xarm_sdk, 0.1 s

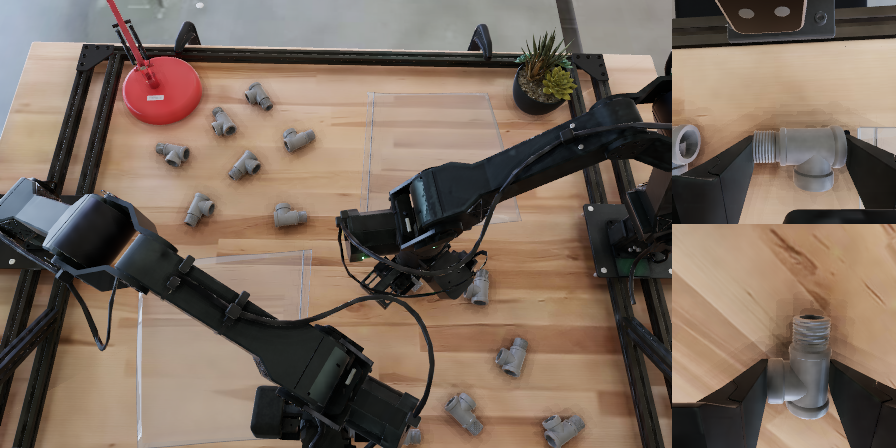R -52 -99 16, 0 1 -100, -72 69 1, 35. L -287 15 22, -30 -5 -95, 3 100 -7, 53. Camera -289 18 749, 39 -1 -92, 1 -100 1
right.set_servo_cartesian([-52.0, -98.8, 16.3, 179.4, 0.3, -134.0])
right.set_gripper_position(377)
left.set_servo_cartesian([-287.0, 15.0, 21.6, -176.1, -17.5, 176.9])
left.set_gripper_position(567)

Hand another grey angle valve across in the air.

right.set_servo_cartesian([-55.8, -97.1, 46.0, 177.2, 2.0, -135.9])
right.set_gripper_position(0)
left.set_servo_cartesian([-284.7, 15.6, 28.0, -176.2, -17.2, 176.9])
left.set_gripper_position(727)
